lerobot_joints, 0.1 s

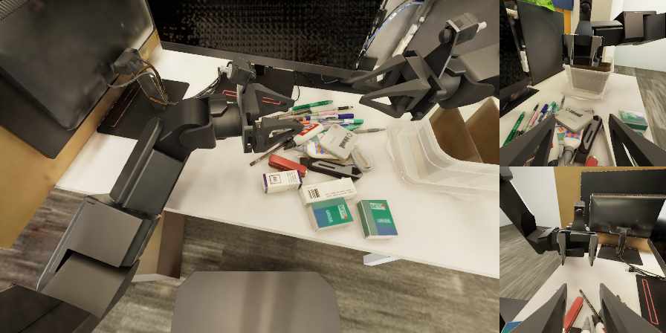R joints -55 52 63 -79 -48 72 -19, 512 -162 207, -10 99 -5, 99 10 3, 34. L joints 21 -12 -23 96 50 -50 -37, 490 -47 172, 14 -99 -3, -99 -14 4, 56. Torso joints 100. Base. Camera 219 26 461, 50 0 -87, 0 -100 0
{"right_j1.pos": -55.4, "right_j2.pos": 52.0, "right_j3.pos": 63.1, "right_j4.pos": -79.1, "right_j5.pos": -48.5, "right_j6.pos": 71.5, "right_j7.pos": -19.3, "right_grip.pos": 34, "left_j1.pos": 20.7, "left_j2.pos": -11.6, "left_j3.pos": -23.2, "left_j4.pos": 95.8, "left_j5.pos": 49.7, "left_j6.pos": -50.1, "left_j7.pos": -37.5, "left_grip.pos": 56, "t1.pos": 100.0, "forward.pos": 0.0, "left.pos": 0.0, "turn_left.pos": 0.0}

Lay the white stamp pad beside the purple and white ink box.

{"right_j1.pos": -57.8, "right_j2.pos": 51.0, "right_j3.pos": 64.9, "right_j4.pos": -78.8, "right_j5.pos": -48.4, "right_j6.pos": 71.7, "right_j7.pos": -18.8, "right_grip.pos": 34, "left_j1.pos": 20.0, "left_j2.pos": -14.9, "left_j3.pos": -23.7, "left_j4.pos": 98.6, "left_j5.pos": 50.5, "left_j6.pos": -49.2, "left_j7.pos": -37.9, "left_grip.pos": 57, "t1.pos": 100.0, "forward.pos": 0.0, "left.pos": 0.1, "turn_left.pos": 0.1}
